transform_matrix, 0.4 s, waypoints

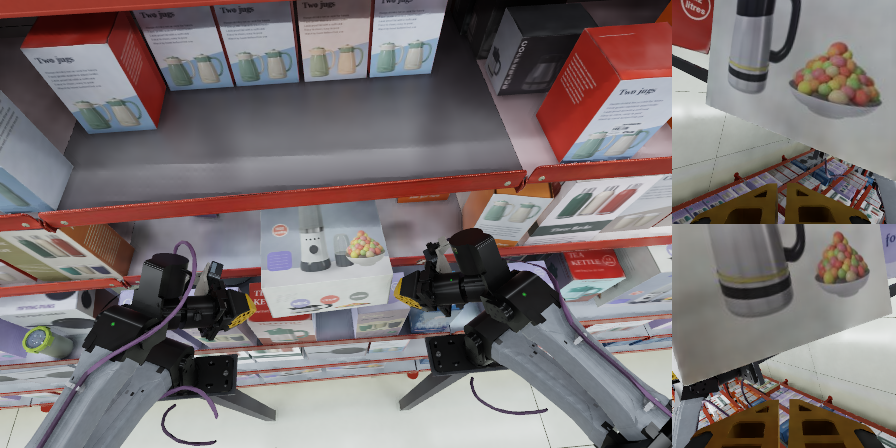R 102 -144 120, 21 77 -60, -27 -54 -79, 0. L 97 155 117, 20 -76 -62, 29 -56 78, 0. Camera -155 -6 840, 51 -3 -86, -8 -100 -2
right matrix: 0.939 -0.272 0.213 0.102 -0.332 -0.544 0.771 -0.144 -0.094 -0.794 -0.601 0.120; gripper: 0.000
left matrix: 0.936 0.291 0.196 0.097 0.333 -0.557 -0.761 0.155 -0.112 0.778 -0.618 0.117; gripper: 0.000

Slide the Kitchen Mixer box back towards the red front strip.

right matrix: 0.893 -0.313 0.323 0.084 -0.450 -0.613 0.649 -0.122 -0.005 -0.725 -0.689 0.100
left matrix: 0.904 0.300 0.306 0.086 0.428 -0.644 -0.634 0.136 0.007 0.704 -0.710 0.097
